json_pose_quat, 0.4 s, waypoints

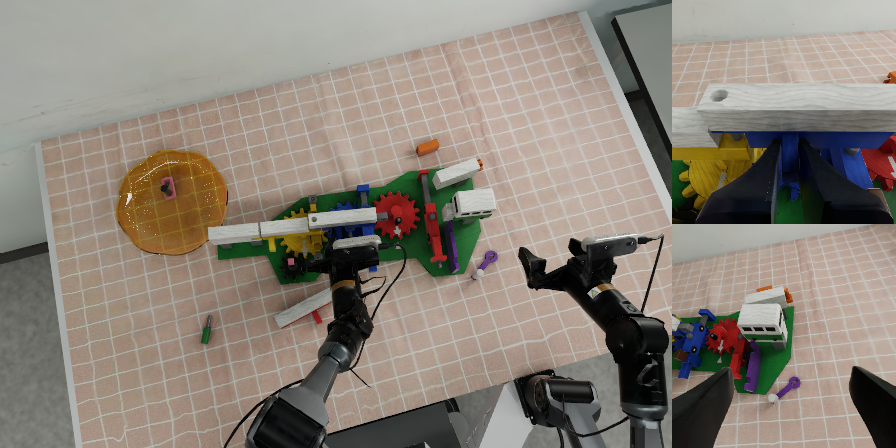R 254 -317 259, 73 3 -68, -8 -99 -13, 90. L 417 18 101, 86 -16 -48, -18 -98 1, 12. Camera 167 97 1180, 25 -7 -97, -27 -96 0
{"right": {"position": [0.254, -0.317, 0.259], "rotation": [0.045, -0.915, 0.065, -0.395], "gripper": 0.090}, "left": {"position": [0.417, 0.018, 0.101], "rotation": [0.048, 0.856, -0.075, 0.509], "gripper": 0.012}}

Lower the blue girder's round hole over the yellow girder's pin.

{"left": {"position": [0.417, 0.019, 0.092], "rotation": [0.044, 0.858, -0.076, 0.506], "gripper": 0.000}}
